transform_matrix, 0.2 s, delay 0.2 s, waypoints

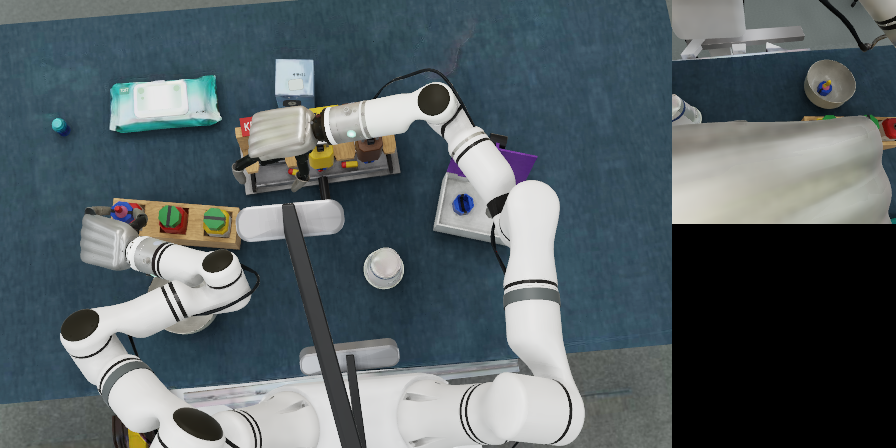R 393 95 247, -67 26 -70, 23 96 13, 75, tips -22 82 134, -31 149 145, -32 81 87, -42 81 67, -56 83 54. L 391 360 151, 64 -17 -75, 22 97 -3, 35, tips -3 93 121, 13 128 146, 18 80 84, 35 78 77, 50 82 63. Camera 63 27 1569, 18 -2 -98, -11 -99 0
right matrix: -0.705 0.230 -0.670 0.393 0.071 0.964 0.256 0.095 0.705 0.133 -0.697 0.247; gripper: 0.075; thumb: -0.022 0.082 0.134; index: -0.031 0.149 0.145; middle: -0.032 0.081 0.087; ring: -0.042 0.081 0.067; little: -0.056 0.083 0.054
left matrix: -0.733 0.223 0.643 0.391 0.150 0.974 -0.167 0.360 -0.664 -0.026 -0.748 0.151; gripper: 0.035; thumb: -0.003 0.093 0.121; index: 0.013 0.128 0.146; middle: 0.018 0.080 0.084; ring: 0.035 0.078 0.077; little: 0.050 0.082 0.063

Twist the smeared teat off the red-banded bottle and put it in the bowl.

right matrix: -0.709 0.232 -0.666 0.393 0.077 0.964 0.254 0.095 0.701 0.129 -0.701 0.247; gripper: 0.079; thumb: -0.022 0.083 0.133; index: -0.032 0.148 0.145
left matrix: -0.786 0.185 0.590 0.347 0.087 0.978 -0.191 0.333 -0.613 -0.099 -0.784 0.140; gripper: 0.000; thumb: -0.003 0.092 0.122
